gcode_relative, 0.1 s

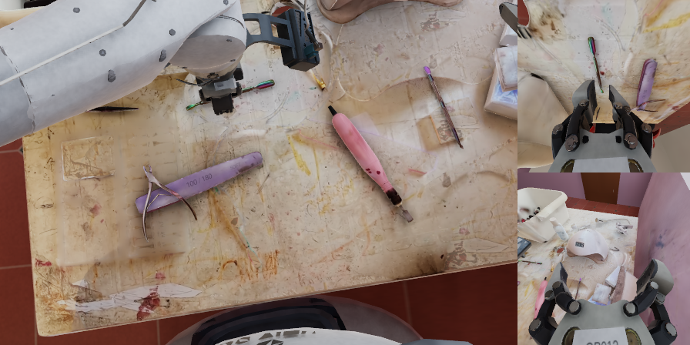R 455 -344 194, 93 25 -29, 26 -97 -1, 126. L 445 28 45, 1 1 -100, -100 -4 -1, 20. Camera 143 -20 859, 23 2 -97, -15 -99 -6

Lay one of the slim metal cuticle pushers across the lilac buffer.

T2 G91 G1 X0.5 Y-1.6 Z-1.7 A-0.1 B0.0 C0.4 S21.0
